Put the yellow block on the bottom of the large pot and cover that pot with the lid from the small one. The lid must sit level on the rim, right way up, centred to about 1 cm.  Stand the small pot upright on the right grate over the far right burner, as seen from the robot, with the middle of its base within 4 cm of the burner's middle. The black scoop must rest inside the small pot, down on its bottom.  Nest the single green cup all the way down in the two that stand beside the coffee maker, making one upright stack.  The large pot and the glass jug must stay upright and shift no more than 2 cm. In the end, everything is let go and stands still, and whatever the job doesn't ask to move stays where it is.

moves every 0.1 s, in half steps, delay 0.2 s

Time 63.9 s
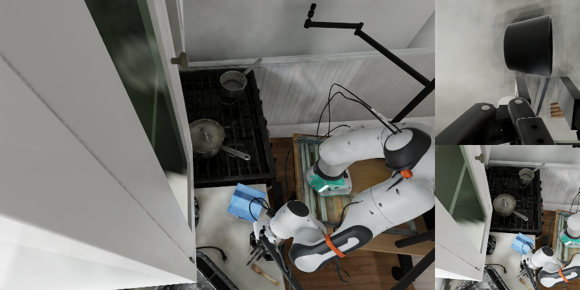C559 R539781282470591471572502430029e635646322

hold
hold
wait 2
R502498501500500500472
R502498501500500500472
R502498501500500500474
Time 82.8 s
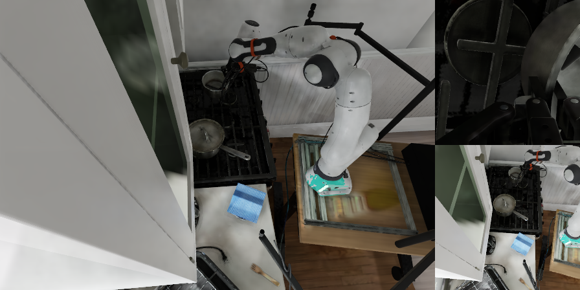C559 R510754503472596494408471473009e597648419

R369502499
R390500502
R410500505
R442498511
R464496513
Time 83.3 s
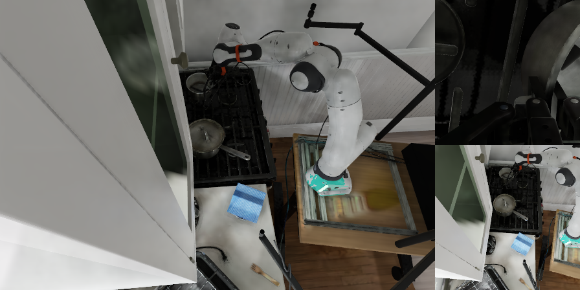C559 R489756500472596493408471473009e587657422

R480494513
R486492510
R489490510
R489488510
R491488506
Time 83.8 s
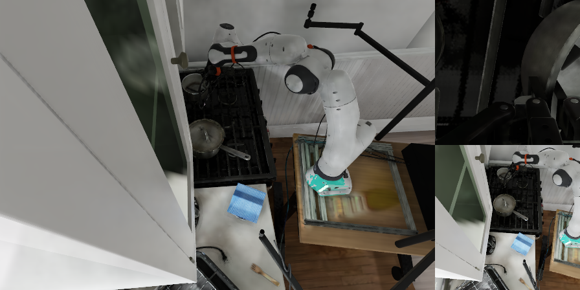C559 R484757500472596492408471474009e584661424

R494492501
R497496498
R497500493
R499500494
R499500494
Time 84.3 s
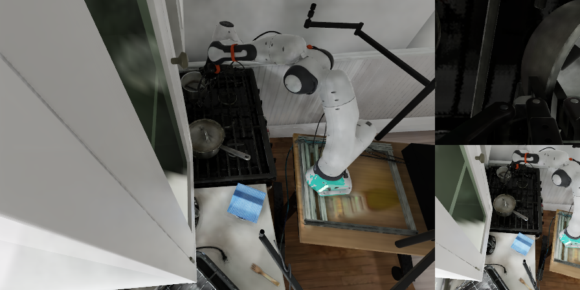C559 R483755502471595492408470474009e584662425

hold
hold
hold
hold
hold
hold
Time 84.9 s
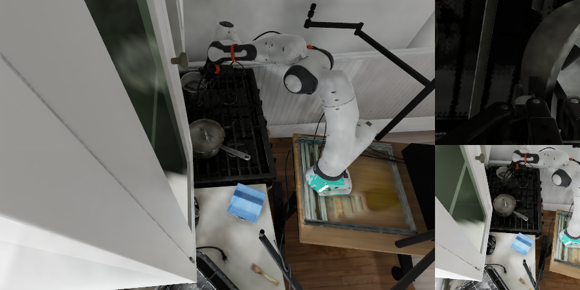C559 R482755502471595491408470474009e584662425

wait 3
R501516498
R501530498
R500536500
R496540502
R494528506
R493516507
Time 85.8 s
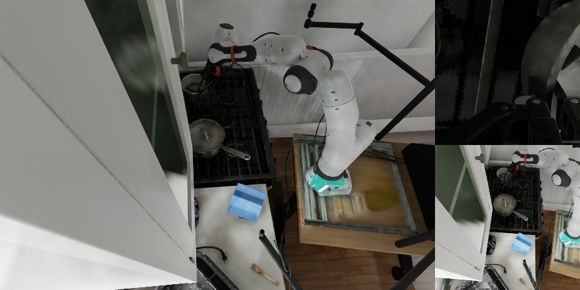C559 R483758500472595490408470475009e583663425

R493506507
R493500507
R493500507
R493500507
R494502506
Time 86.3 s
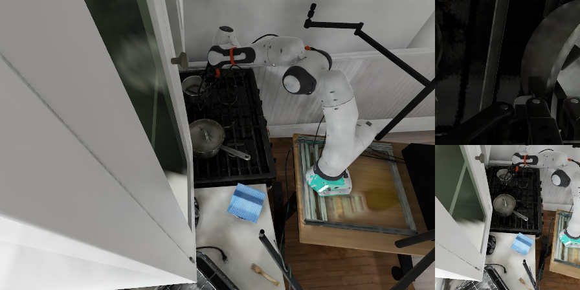C559 R483761500472595490408470475009e583664425

R496502502
R497504501
hold
hold
R500500500500500500540
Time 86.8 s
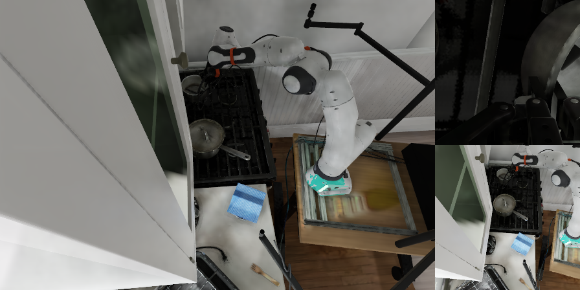C559 R482761501471595491408469474009e583664425

R500498500500500500540
R501498498501500498540
R507504497499500497540
R515494498500500496540
R520480498499500494540
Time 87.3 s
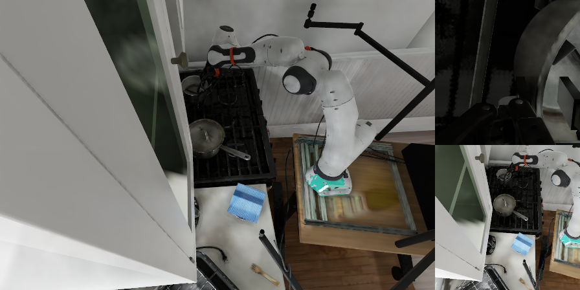C559 R481760502469595492409468474033e583664425

R531448500499500494540
R540422499499500494534
R552400492499500494525
R558390482499500494517
R559400473497500493508
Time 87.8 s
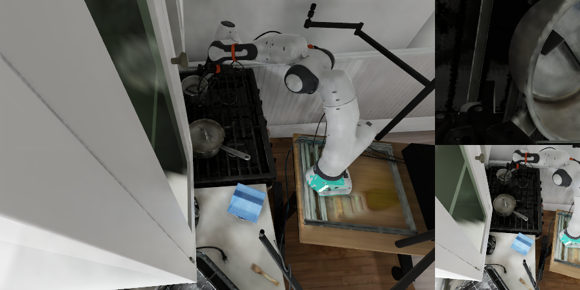C559 R482752503468595493409468474076e585661424

R559416466497500493500
R551442468497502493500
R544462471497502493500
R535486477495502492500
R529500483495502492500
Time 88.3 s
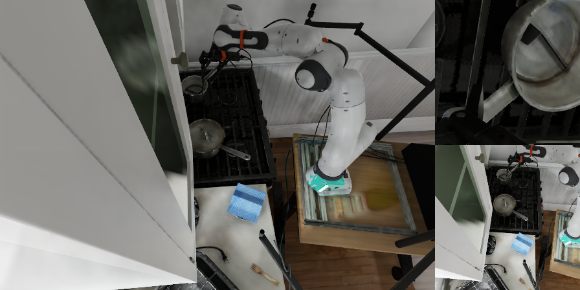C559 R488733500468594493410467472088e591651419

R525510490495504492500
R521512492497504493500
R521510492497504493500
R519508493497504493500
R518506494498504496500
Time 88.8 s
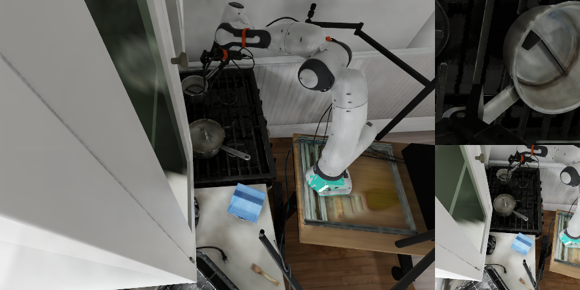C559 R490731499469595492409468472088e592649417

R512502496
R507500497
hold
hold
hold
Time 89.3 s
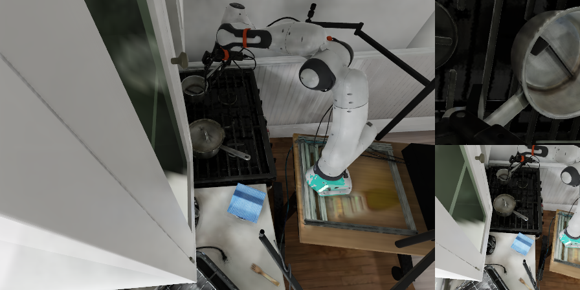C559 R492732498470595492408469474088e593648417

hold
hold
hold
hold
hold
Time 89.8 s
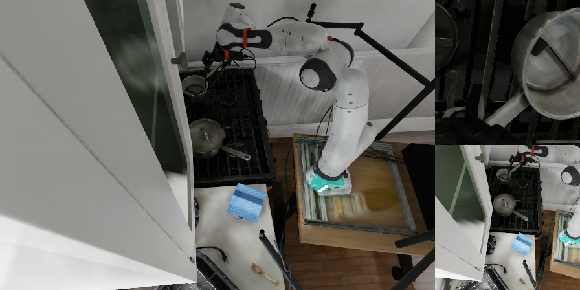C559 R492732498470595492408469475088e593648417

hold
hold
hold
hold
hold
